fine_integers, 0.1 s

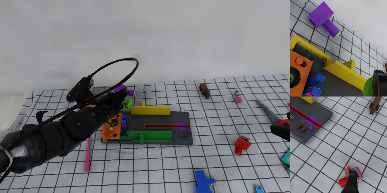R 280 -296 198, 66 36 -66, 53 -85 7, 59. L 385 129 189, 82 -27 -50, 15 -74 65, 10. Camera 24 39 577, 69 2 -72, -1 -100 -4
27955,-29581,19806,-26038,-7910,-12059,5921,38505,12880,18897,22431,6104,11255,1047

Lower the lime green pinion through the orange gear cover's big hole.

28196,-27100,22781,-24154,-7835,-13078,6010,39517,14177,17586,23534,4792,12760,0
